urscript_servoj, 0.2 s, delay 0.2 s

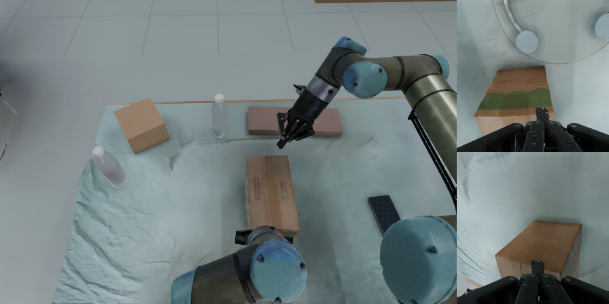R joints 92 -44 46 -68 -61 -182, 685 -163 204, -37 47 -80, -12 -88 -46, 0. L joints 18 -74 97 -125 -68 -61, 416 -75 208, 42 -5 -90, 13 99 1, 0. Camera 221 10 887, 54 -1 -84, -3 -100 0
servoj([1.6003, -0.7690, 0.7950, -1.1885, -1.0595, -3.1846]) # right
rq_move(254) # right
servoj([0.3068, -1.2873, 1.6854, -2.1780, -1.1804, -1.0709]) # left
rq_move(255) # left

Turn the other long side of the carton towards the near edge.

servoj([1.5309, -1.0818, 1.3679, -1.6791, -0.9471, -2.7670]) # right
rq_move(255) # right
servoj([0.4493, -1.3080, 1.7567, -2.4096, -1.3574, -0.4872]) # left
